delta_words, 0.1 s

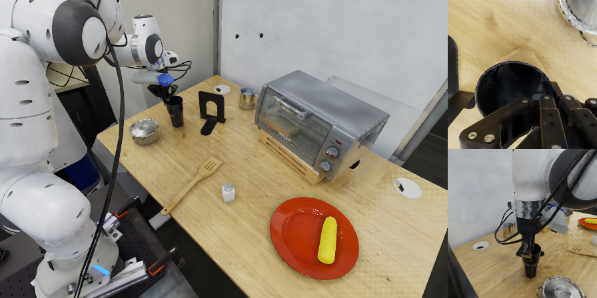R -247 617 884, 6 100 -1, -97 6 22, 5. Camera 732, 0 71 70, 100 0 0

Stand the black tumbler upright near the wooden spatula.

R right 27 up 34 near 22 tipaway 0 close 5
